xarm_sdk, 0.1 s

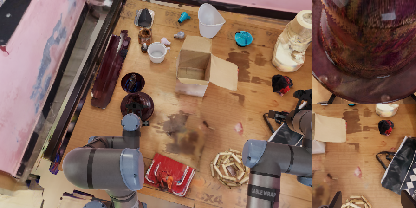R 462 -371 473, 47 -2 -88, -3 -100 0, 87. L 491 218 12, 35 7 -94, 19 -98 0, 87. Camera -4 -2 1363, 42 10 -90, 22 -97 0
right.set_servo_cartesian([462.1, -370.6, 473.2, 179.9, -28.1, -1.8])
right.set_gripper_position(840)
left.set_servo_cartesian([490.9, 217.7, 12.3, 180.0, -20.7, 11.0])
left.set_gripper_position(848)

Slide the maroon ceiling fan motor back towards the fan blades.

right.set_servo_cartesian([461.9, -370.8, 473.3, 179.9, -28.1, -1.8])
right.set_gripper_position(846)
left.set_servo_cartesian([510.2, 221.7, 13.3, 179.9, -21.1, 11.0])
left.set_gripper_position(850)
